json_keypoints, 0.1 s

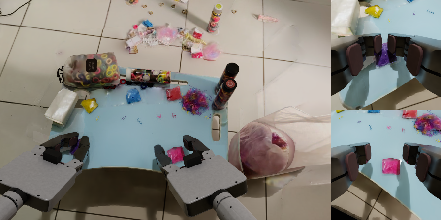R 488 -108 59, 61 27 -75, 30 -95 -9, 81. L 527 182 20, 67 -28 -69, -39 -92 0, 24. Base. Camera 277 -34 884, 37 -6 -93, -4 -100 5
{"right": {"points": [414.7, -139.8, 148.6, 472.6, -59.8, 63.7, 503.5, -155.9, 54.7]}, "left": {"points": [447.1, 215.6, 103.4, 518.5, 161.8, 20.4, 535.5, 201.9, 20.5]}, "base": [0.0, 0.0, 0.000]}

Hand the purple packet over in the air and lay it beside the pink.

{"right": {"points": [423.9, -117.4, 167.2, 491.6, -35.0, 85.5, 494.9, -152.9, 58.8]}, "left": {"points": [440.0, 228.5, 103.2, 511.9, 174.9, 20.5, 528.7, 215.1, 20.5]}, "base": [0.0, 0.2, 0.000]}
